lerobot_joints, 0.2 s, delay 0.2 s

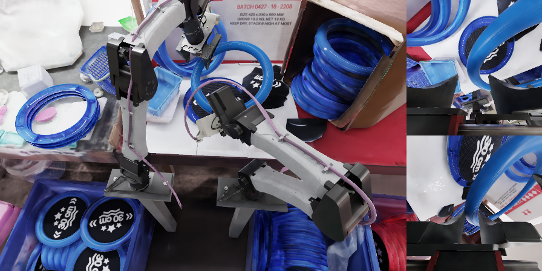R joints 44 42 33 -43 29 -81, 221 -132 165, 72 2 -69, 62 42 66, 34. L joints -22 115 120 -73 4 3, 395 25 212, 32 -19 -93, -44 -90 4, 79. Camera -260 -72 762, 53 8 -84, 10 -100 -3
{"right_j1.pos": 43.9, "right_j2.pos": 42.3, "right_j3.pos": 33.1, "right_j4.pos": -43.0, "right_j5.pos": 28.8, "right_j6.pos": -81.4, "right_grip.pos": 39, "left_j1.pos": -21.6, "left_j2.pos": 115.0, "left_j3.pos": 119.9, "left_j4.pos": -73.2, "left_j5.pos": 3.5, "left_j6.pos": 3.5, "left_grip.pos": 91}

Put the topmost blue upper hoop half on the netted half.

{"right_j1.pos": 43.9, "right_j2.pos": 42.3, "right_j3.pos": 33.1, "right_j4.pos": -43.0, "right_j5.pos": 28.8, "right_j6.pos": -81.4, "right_grip.pos": 0, "left_j1.pos": -21.7, "left_j2.pos": 115.2, "left_j3.pos": 115.6, "left_j4.pos": -69.8, "left_j5.pos": 3.3, "left_j6.pos": 3.2, "left_grip.pos": 90}
